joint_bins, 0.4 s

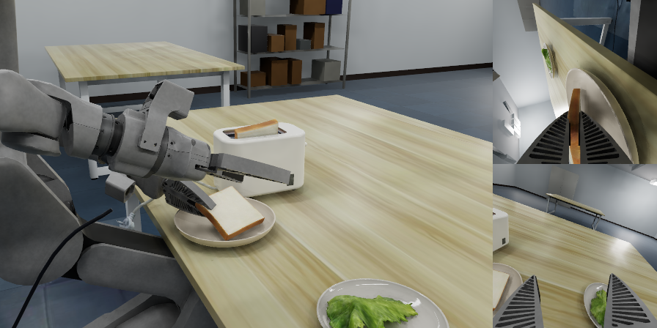R joints -167 -41 22 -166 22 -23 -29, 356 -261 207, 92 0 -40, 14 -94 31, 119. L joints 111 55 33 -129 79 1 -4, 350 -34 55, 60 -72 -35, -5 40 -91, 15. Camera 37 -877 483, 41 85 -34, 90 -43 0

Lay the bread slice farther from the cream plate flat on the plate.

128 128 128 128 128 128 128 252 124 130 127 107 130 127 79 66
